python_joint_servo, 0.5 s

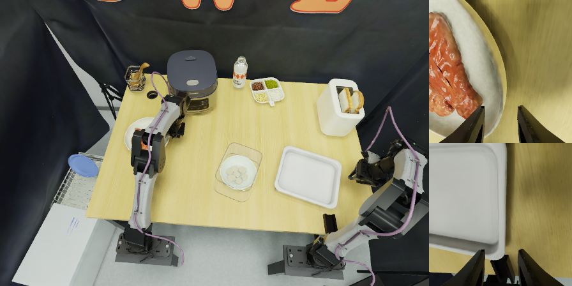R joints -36 104 85 -75 -14 -20, 279 -468 128, 7 24 -97, -27 -93 -25, 29. L joints -10 140 122 -75 -19 -12, 461 292 53, 0 33 -94, 2 -94 -33, 28. Camera -100 49 1009, 49 3 -87, 7 -100 0
right.servo_j([-0.626, 1.819, 1.477, -1.314, -0.237, -0.352])
right.gripper.move(0.029)
left.servo_j([-0.172, 2.445, 2.123, -1.315, -0.335, -0.207])
left.gripper.move(0.028)

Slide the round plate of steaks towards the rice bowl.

right.gripper.move(0.030)
left.servo_j([-0.157, 2.453, 2.075, -1.240, -0.336, -0.172])
